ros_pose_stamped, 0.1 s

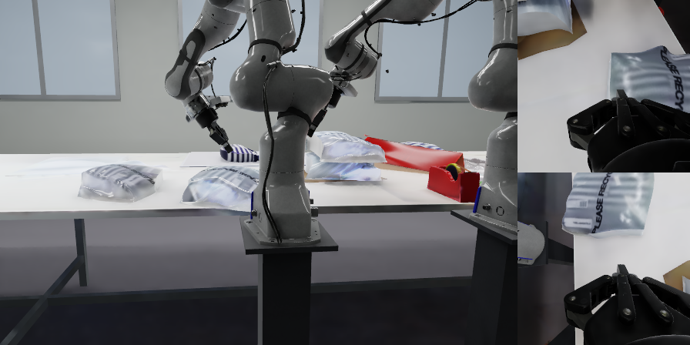R 396 137 206, -15 48 -87, 96 -14 -24, 0. L 510 412 137, -14 -58 -80, -96 27 -2, 0. Camera -928 453 323, 98 -10 -19, -10 -99 0
right_pose: {position: {x: 0.3964, y: 0.1369, z: 0.2057}, orientation: {x: -0.749, y: -0.611, z: -0.097, w: 0.240}}
right_gripper: {position: 0.0000}
left_pose: {position: {x: 0.5103, y: 0.4123, z: 0.1374}, orientation: {x: 0.571, y: -0.758, z: 0.198, w: 0.244}}
left_gripper: {position: 0.0000}

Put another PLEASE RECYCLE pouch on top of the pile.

right_pose: {position: {x: 0.3448, y: 0.1944, z: 0.1954}, orientation: {x: -0.785, y: -0.571, z: -0.089, w: 0.226}}
left_pose: {position: {x: 0.4662, y: 0.4780, z: 0.1448}, orientation: {x: 0.557, y: -0.773, z: 0.175, w: 0.247}}
